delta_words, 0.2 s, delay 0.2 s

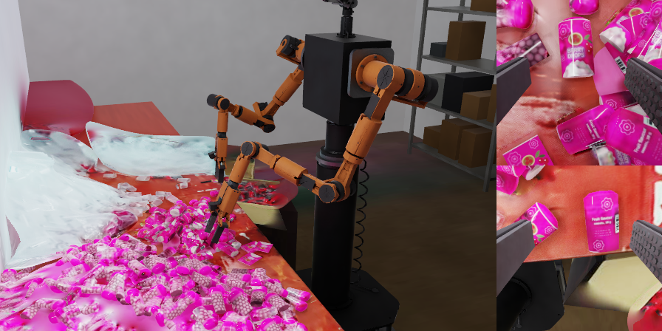R -124 824 2086, -8 100 -5, -22 4 98, 72. L -126 832 1577, -39 91 -16, -35 1 94, 71. Camera 910, 0 34 94, 100 0 0

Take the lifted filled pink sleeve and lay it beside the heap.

R left 2 down 2 away 2 tipaway 1 tipright 1 open 1 L right 1 down 2 near 4 ccw 4 open 1
